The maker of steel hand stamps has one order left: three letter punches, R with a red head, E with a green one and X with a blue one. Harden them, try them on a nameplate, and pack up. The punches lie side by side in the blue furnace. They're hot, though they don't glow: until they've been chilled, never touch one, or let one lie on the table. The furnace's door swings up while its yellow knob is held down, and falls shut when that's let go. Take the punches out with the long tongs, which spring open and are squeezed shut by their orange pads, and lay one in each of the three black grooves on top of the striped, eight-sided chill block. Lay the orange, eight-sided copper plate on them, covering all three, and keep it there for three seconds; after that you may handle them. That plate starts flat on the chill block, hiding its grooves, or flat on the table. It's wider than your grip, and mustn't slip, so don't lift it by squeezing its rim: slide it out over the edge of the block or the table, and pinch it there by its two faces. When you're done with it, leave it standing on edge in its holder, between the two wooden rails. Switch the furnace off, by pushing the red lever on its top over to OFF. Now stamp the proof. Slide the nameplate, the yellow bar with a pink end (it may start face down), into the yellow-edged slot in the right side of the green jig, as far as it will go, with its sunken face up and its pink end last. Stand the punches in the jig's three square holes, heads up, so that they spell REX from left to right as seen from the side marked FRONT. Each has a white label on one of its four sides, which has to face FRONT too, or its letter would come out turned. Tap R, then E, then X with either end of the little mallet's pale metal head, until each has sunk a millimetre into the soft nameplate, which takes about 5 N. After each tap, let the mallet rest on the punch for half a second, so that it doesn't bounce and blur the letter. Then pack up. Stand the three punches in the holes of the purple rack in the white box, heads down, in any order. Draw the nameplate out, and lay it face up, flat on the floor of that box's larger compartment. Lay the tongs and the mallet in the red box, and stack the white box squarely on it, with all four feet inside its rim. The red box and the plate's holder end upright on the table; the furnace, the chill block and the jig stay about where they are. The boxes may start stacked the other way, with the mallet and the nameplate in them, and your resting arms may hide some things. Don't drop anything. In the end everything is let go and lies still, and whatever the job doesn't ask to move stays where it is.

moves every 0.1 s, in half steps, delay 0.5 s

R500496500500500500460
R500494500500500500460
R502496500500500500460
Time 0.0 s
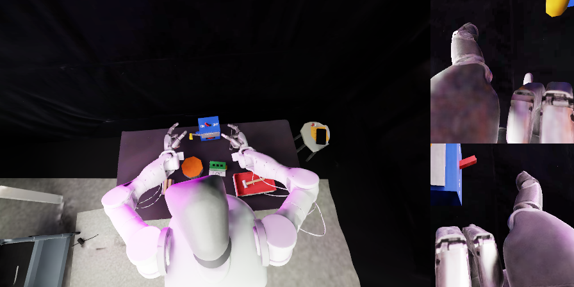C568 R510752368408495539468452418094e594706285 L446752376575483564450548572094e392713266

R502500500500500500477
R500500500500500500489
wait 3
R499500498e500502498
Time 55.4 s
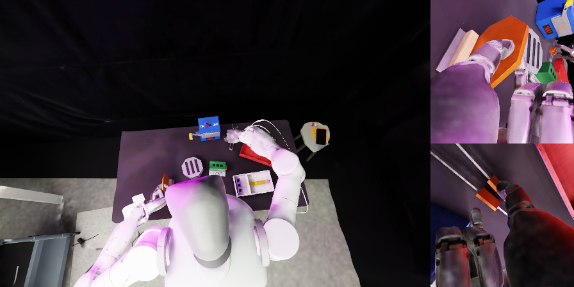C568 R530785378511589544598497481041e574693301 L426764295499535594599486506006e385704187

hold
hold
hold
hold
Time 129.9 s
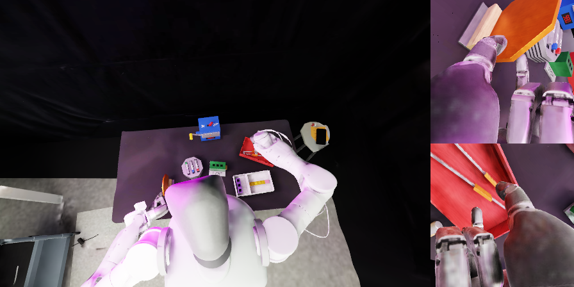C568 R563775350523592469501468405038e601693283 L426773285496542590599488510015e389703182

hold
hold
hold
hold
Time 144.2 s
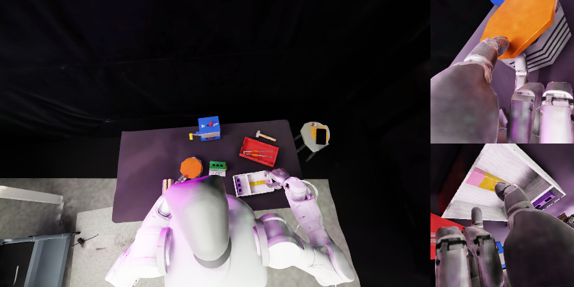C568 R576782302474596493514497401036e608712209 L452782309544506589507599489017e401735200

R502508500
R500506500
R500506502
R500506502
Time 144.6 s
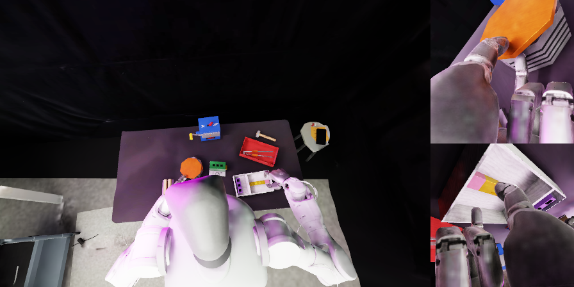C568 R576783302474596493514497401036e609710211 L452782309544506589507599489017e401735200

R500506500e510488511
R500506500e510486511
R500504500
R500504502
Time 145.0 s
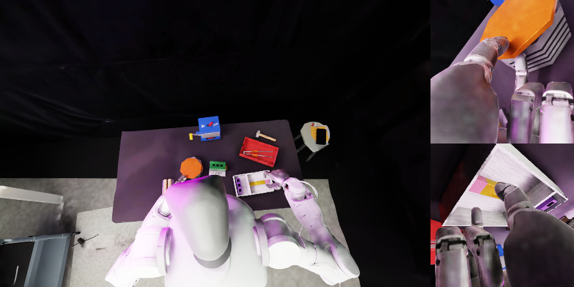C568 R576785302474596493514497401036e611708212 L452782309544506589507599489017e401735200

R500506502
R500506500
R502506500
R501506502e506492510
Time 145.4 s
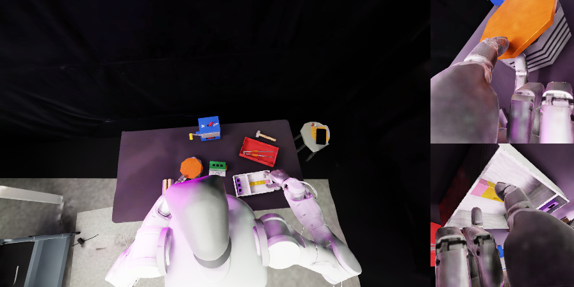C568 R576786302474596493514497401036e612707214 L452782309544506589507599489017e401735200

R500504502e508490510
R500504500
R500506500
R500506500
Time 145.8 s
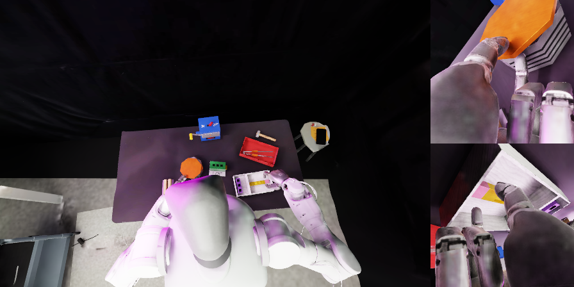C568 R576787302474596493514497401036e612707214 L452782309544506589507599489017e401735200

R500506500
R500506500
R500504502
R500504502
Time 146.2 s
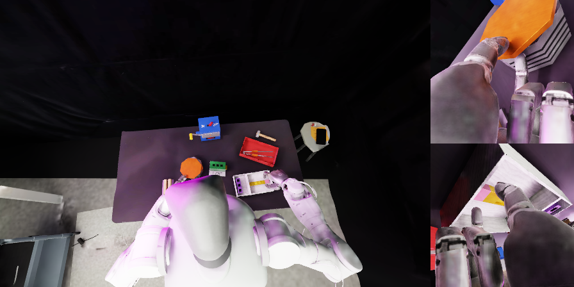C568 R576788302474596493514497401036e613707215 L452782309544506589507599489017e401735200

R500506502
R500508500e506494510
R502506500e506492510
R502506500
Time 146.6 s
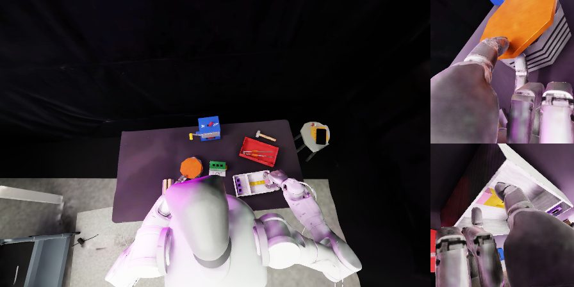C568 R576790302474596493514497401036e613707216 L452782309544506589507599489017e401735200

R500504502
R500502500500500502465
R500500500500500500465
R500500500500500500484
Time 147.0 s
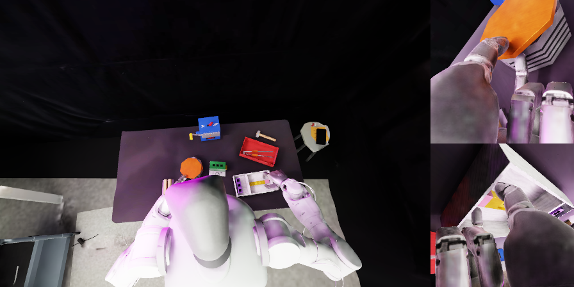C568 R576791302474596493514497401036e613707217 L452782309544506589507599489017e401735200

R500500500500500500484
R500500500500500500484
R500456500
R500410500
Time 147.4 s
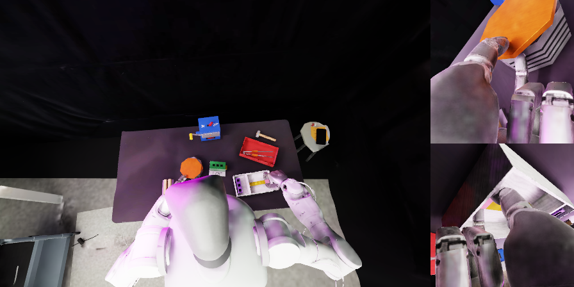C568 R576792302474596493514497401020e613707217 L452782309544506589507599489017e401735200

R500402500
R500408498
R500448498
R500488498
hold
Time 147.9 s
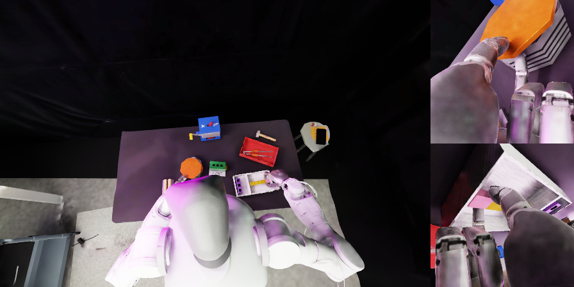C568 R576785302473596493514497401020e614704216 L452782309544506589507599489017e401735200

hold
hold
R499502504500502500490e498508500
R497512512500510498490e490528498
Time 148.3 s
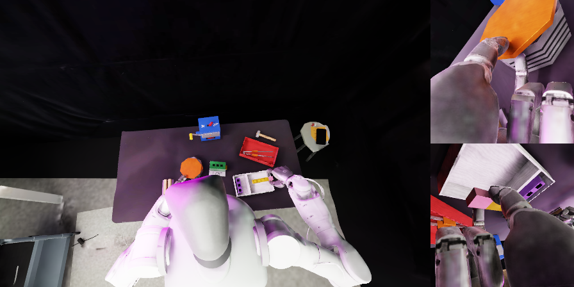C568 R576771302474596493514497401020e614700211 L452782309544506589507599489017e401735200

R493522523501518496490e480552497
R477526536503522497490e468574505
R460526548505522495490e459588515
R443518558505520495490e454592530
R429506563507514497490e451588542
R426496563507510497490e454576549
